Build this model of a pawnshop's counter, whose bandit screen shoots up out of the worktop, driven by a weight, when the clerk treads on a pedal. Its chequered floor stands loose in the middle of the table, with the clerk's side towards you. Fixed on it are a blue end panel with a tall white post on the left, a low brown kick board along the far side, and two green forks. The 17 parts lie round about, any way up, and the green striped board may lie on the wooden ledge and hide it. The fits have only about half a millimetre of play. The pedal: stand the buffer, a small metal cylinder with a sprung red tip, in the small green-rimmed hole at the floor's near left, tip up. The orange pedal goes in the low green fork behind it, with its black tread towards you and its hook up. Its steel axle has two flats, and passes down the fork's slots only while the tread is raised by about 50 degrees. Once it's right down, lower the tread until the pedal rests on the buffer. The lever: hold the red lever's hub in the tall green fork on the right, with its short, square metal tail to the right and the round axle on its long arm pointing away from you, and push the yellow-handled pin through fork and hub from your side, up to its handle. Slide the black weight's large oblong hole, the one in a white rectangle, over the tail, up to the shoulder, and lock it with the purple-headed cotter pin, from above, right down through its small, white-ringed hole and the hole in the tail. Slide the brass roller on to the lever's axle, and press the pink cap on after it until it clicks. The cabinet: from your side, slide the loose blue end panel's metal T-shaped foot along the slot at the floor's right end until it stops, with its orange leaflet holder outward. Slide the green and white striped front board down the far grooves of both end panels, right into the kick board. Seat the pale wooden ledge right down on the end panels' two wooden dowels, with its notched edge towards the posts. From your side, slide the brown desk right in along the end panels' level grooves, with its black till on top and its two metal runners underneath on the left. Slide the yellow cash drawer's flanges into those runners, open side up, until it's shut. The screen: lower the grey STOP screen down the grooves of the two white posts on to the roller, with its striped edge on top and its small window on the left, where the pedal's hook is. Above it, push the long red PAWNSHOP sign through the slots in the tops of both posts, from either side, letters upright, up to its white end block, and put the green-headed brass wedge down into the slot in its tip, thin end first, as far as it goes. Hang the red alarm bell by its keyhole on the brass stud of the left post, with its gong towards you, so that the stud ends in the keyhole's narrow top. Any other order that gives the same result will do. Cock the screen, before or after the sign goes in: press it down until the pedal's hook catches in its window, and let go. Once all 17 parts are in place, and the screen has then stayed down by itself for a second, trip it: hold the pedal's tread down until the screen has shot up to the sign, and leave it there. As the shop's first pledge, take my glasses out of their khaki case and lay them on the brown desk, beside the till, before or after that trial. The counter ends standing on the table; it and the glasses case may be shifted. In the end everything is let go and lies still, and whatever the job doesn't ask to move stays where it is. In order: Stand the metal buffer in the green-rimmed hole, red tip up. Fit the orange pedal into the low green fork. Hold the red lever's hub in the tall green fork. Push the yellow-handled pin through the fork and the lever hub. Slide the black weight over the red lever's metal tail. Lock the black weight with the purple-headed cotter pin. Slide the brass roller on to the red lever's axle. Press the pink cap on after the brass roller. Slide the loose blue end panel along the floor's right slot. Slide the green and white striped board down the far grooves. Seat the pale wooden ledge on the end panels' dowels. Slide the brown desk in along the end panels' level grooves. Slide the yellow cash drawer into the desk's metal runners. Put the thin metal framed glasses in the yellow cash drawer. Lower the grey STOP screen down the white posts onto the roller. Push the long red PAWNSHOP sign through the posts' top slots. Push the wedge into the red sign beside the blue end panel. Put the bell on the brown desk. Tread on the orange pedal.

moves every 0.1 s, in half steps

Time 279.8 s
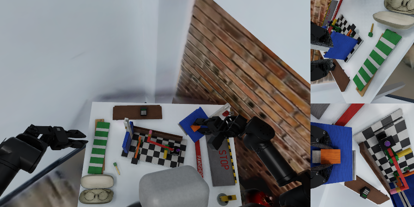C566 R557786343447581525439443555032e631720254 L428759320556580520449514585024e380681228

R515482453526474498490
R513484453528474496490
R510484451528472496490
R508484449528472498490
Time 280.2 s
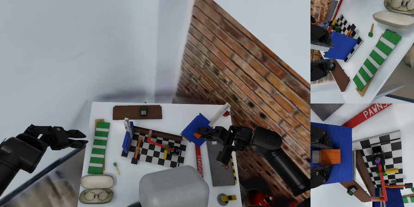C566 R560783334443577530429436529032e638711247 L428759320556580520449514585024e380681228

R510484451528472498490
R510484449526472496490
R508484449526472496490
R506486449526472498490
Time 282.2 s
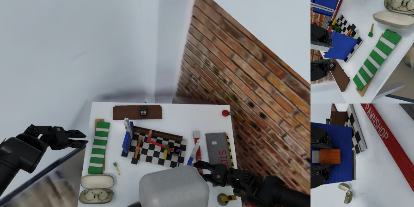C566 R546785291419553524460479411032e645689235 L428759320556580520449514585024e380681228

R457518487528474498490
R461520489526476498490
R467520492520480501490
R480512499512490501490
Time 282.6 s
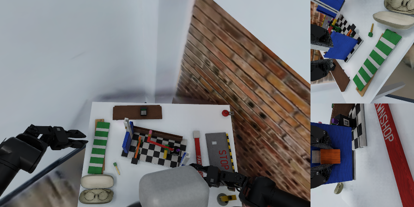C566 R540790288416551519475494403032e644700233 L428759320556580520449514585024e380681228

R486512503508494501490
R490514503506494502490
R490516503504496502490
R492510505504498502490
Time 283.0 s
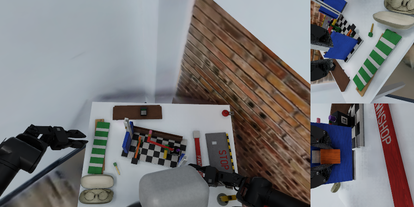C566 R538793288416550518478498402032e643705232 L428759320556580520449514585024e380681228

R494508504
R496508504
R498510504
R498508506
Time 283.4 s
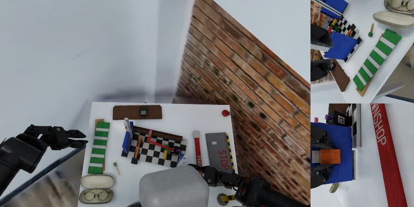C566 R538796288415550518478499402032e642707231 L428759320556580520449514585024e380681228

R496504504
R496498504
R496496502
R496496502
R496496502
R496496502
R496496502
R498498502
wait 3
R500504502500500498490
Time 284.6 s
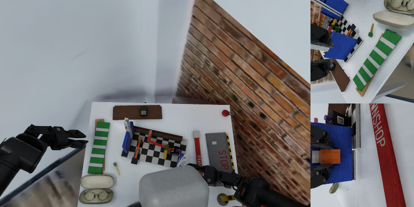C566 R538797289415550518478499402032e641709231 L428759320556580520449514585024e380681228

R502508504
R502506502
hold
hold
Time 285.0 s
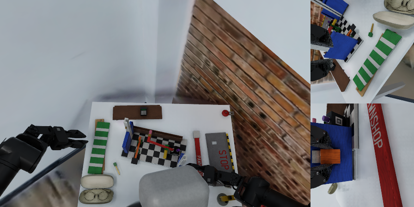C566 R538797289416550518478499402032e641709231 L428759320556580520449514585024e380681228

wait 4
R498500502
R498502502498498500490
R500502504
R503500508
R503500508
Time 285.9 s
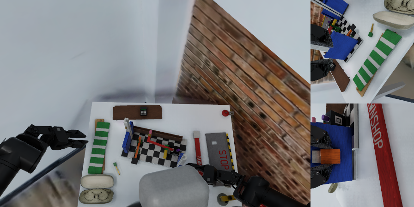C566 R538798289415550517479498402032e641710232 L428759320556580520449514585024e380681228

R503500508
R503500508
R502500506
R503500508
R503500512
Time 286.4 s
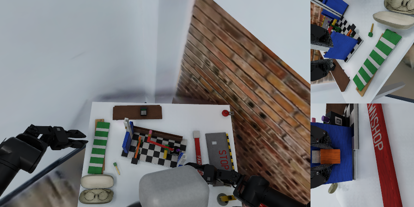C566 R538798290415550517480498402032e641710232 L428759320556580520449514585024e380681228

R503500510
R505500508
R502500506
R502500504
R502500504
R502500504
R502500504
R502500504
R502500504
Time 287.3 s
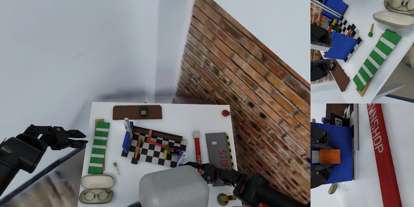C566 R538798291415550517479498402032e641710232 L428759320556580520449514585024e380681228

hold
hold
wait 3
R502500506
R503500514
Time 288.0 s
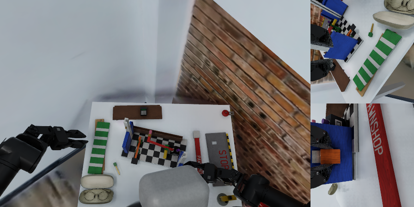C566 R539798292415550517479498402032e641711232 L428759320556580520449514585024e380681228

R503500518
R504500522
R504500522
R505500520
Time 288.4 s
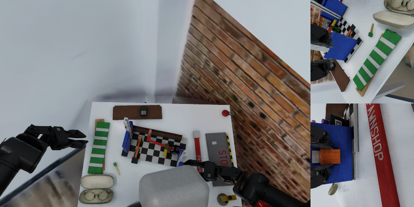C566 R539798293415550516480497402032e640711232 L428759320556580520449514585024e380681228

R506500522
R506500524
R506500524
R505500518
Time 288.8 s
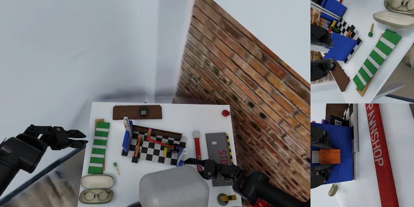C566 R539798295415550516480497402032e640712233 L428759320556580520449514585024e380681228

R505500514
R503500512
R503500512
R503500510
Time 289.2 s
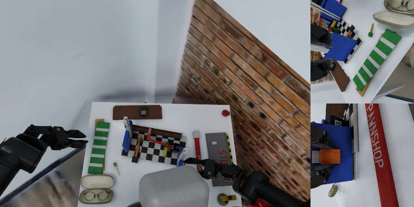C566 R539798296415550516480497402032e640713233 L428759320556580520449514585024e380681228

R503500510
R503500510
R503500508
R503500508
R503500508
R503500508
R503500508
R503500508
R502500506
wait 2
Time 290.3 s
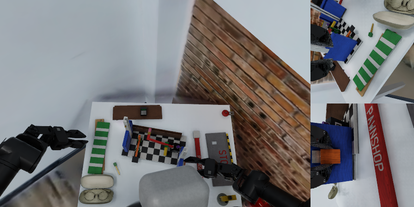C566 R540798297415550517479498402032e640713233 L428759320556580520449514585024e380681228

hold
R500500498500500500514
R500500498500500500513
R500500498500500500512
R497504492498498500505
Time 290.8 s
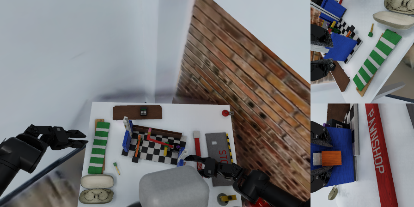C566 R540797298415550518478499402043e640713233 L428759320556580520449514585024e380681228

R497504492
R498502494
R497502492
R497502492
R497502492
R497502492
R497502492
R498502494
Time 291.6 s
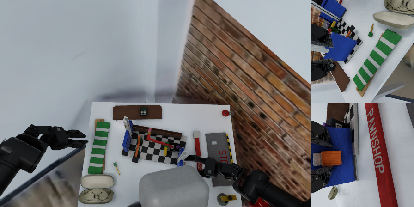C566 R540797298415550517479498402044e640713233 L428759320556580520449514585024e380681228

R500502496
R500502498
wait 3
R510496495
R520488495
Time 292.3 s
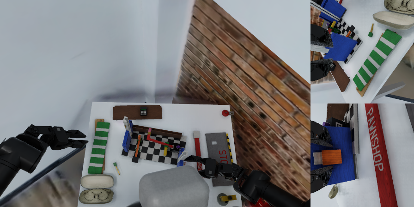C566 R541797297415550517479498402044e640711233 L428759320556580520449514585024e380681228

R537482491500504500500
R545476491500510500500
R551480482498518500500
R551478478498522500500
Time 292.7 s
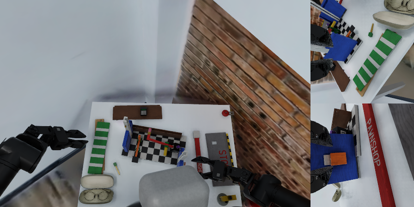C566 R550792296417549526470498405044e644700233 L428759320556580520449514585024e380681228

R540490467494528502500
R529498464494534502500
R511508455492536503460
R499512454492536505460
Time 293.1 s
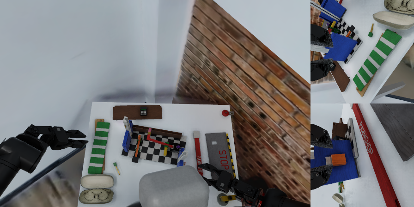C566 R555791291425549545447495416026e645692232 L428759320556580520449514585024e380681228

R482516451494536506465
R472522452494536504484
R459522457494536504500
R453522463494534506500
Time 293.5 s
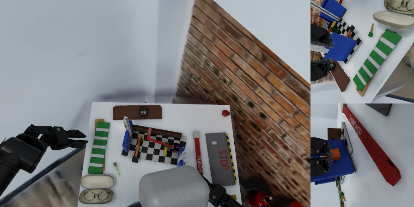C566 R550796283438549562426492433000e644700227 L428759320556580520449514585024e380681228

R449522468494536506500
R448526472494536504500
R462512481496520504500
R469510486498518504500
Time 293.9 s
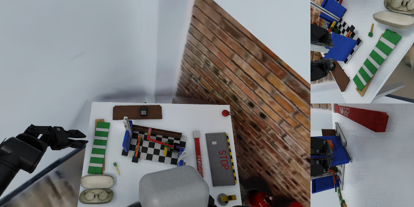C566 R542799279449549571416488448000e639712218 L428759320556580520449514585024e380681228

R471516492498522502500
R463516485496522504500
R479510491498514502500
R484510495498510502500
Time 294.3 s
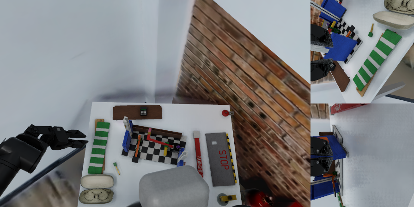C566 R537802277459549577409486460000e632722212 L428759320556580520449514585024e380681228

R484510501500512500500
R482508499500512500500
R486506499498508502500
R490506499498506502500
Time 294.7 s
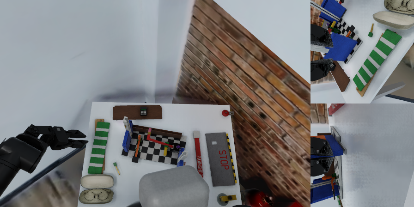C566 R534804277464549579407486466000e629726209 L428759320556580520449514585024e380681228

R492506503498508500500
R492506507500508500500
R493504509500506500500
R496502506
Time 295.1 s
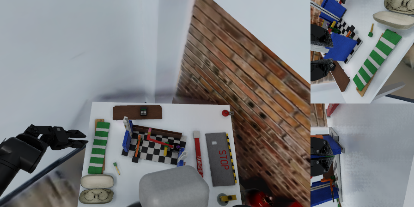C566 R533805278467550580405485471000e626729207 L428759320556580520449514585024e380681228

R498500504
hold
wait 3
R503500510
R503500516
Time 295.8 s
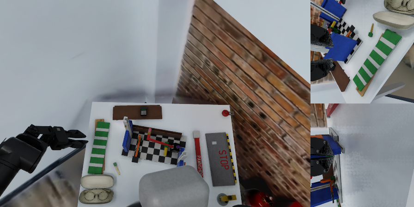C566 R533805279468550580405485471000e625730207 L428759320556580520449514585024e380681228

R504500522
R504498524
R504498522
R503498520
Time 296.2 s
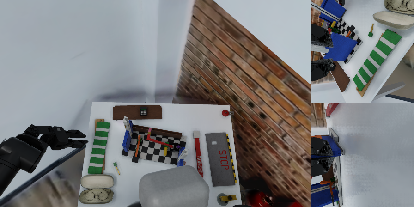C566 R533806282468550580405485471000e625730209 L428759320556580520449514585024e380681228

R505496516
R505496514
R503498514
R503498514
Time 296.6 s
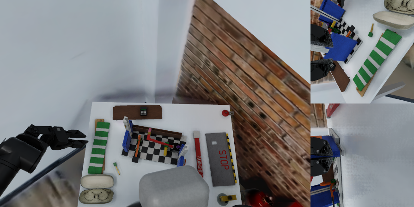C566 R534805285468550580405485471000e626730210 L428759320556580520449514585024e380681228

R503498514
R503498514
R503498512
R503498508
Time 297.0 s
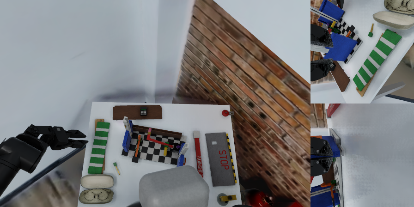C566 R534805286468550580405485471000e626730210 L428759320556580520449514585024e380681228

R502498504
R502498504
R502498504
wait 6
R501500508
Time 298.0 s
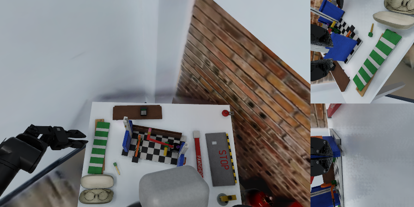C566 R534805287468550580405485471000e626730211 L428759320556580520449514585024e380681228

R501500514
R504500522
R504500524
R504498526
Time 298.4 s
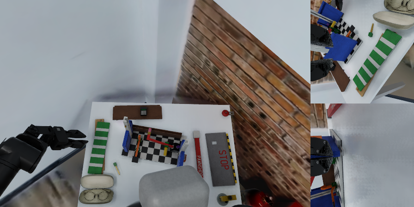C566 R535805291468550580405485471000e626731212 L428759320556580520449514585024e380681228

R504498524
R501498516
R501500514
R501500512
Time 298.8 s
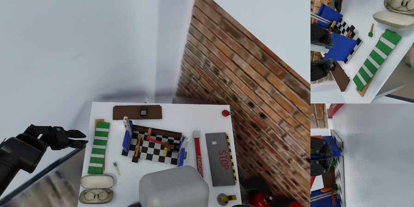C566 R535805294468550580405485471000e626731213 L428759320556580520449514585024e380681228

R501498514
R501500510
R501500512
R501500512
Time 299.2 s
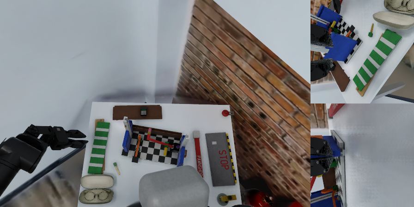C566 R536805296468550580405485471000e626731214 L428759320556580520449514585024e380681228

R501500512
R501500508
hold
hold
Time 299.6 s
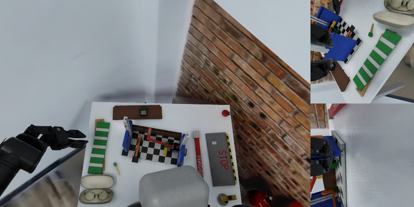C566 R536805298468550581405485471000e626732215 L428759320556580520449514585024e380681228

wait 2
R500502504
R501502510
R503500516
R503498518
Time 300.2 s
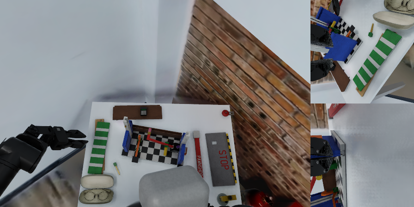C566 R536805300468550580405485471000e626732216 L428759320556580520449514585024e380681228

R503498512
R503500510
R501500510
R503500512
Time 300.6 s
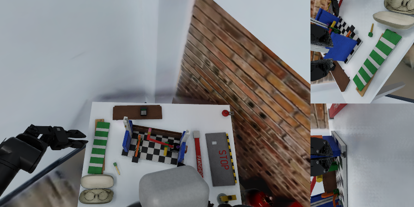C566 R536805302468550580405485471000e626732216 L428759320556580520449514585024e380681228

R503500514
R503500514
R503500510
hold
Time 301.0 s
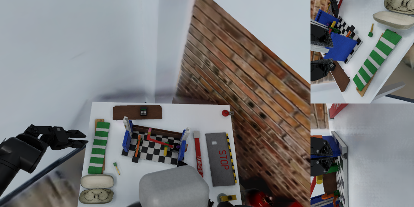C566 R537805303468550580405485471000e626732217 L428759320556580520449514585024e380681228

hold
hold
R506496494 L502512496500492502540
R509492485500498498500 L501524492500484504540
R526482476498490496500 L503540482498476504540
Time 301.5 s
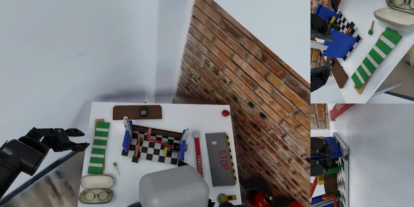C566 R538804302467550580406486470000e629729218 L428762320553581526442512581057e381680226

R540474471496484494500 L502548478498470504534
R554466476493484492500 L504548474496472504522
R557462480491482493500 L504544476496476504513
R553462486491482493500 L503540480498478504500
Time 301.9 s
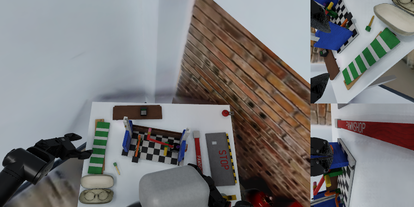C566 R549797299461556573409489460000e640711224 L428771317544583535427510567084e381680222

R555464486491484493500 L503540480498478504500
R557462484489484493500 L505538480498478504500
R561464481487484493500 L505538480498476504500
R559464484483484493500 L505540480498476502500
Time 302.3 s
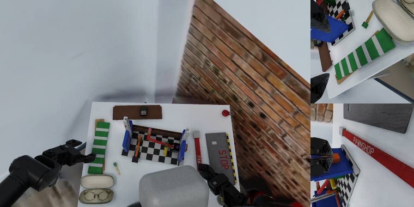C566 R559790297456561566413489452000e645690233 L428777315535584541417508556085e381680220

R561466481482486495500 L505540480498478502500
R561462485484488495500 L505540482498478504500
R565466481480490495500 L507540481498476504500
R563466481478490498500 L511540479498476502500e499500514
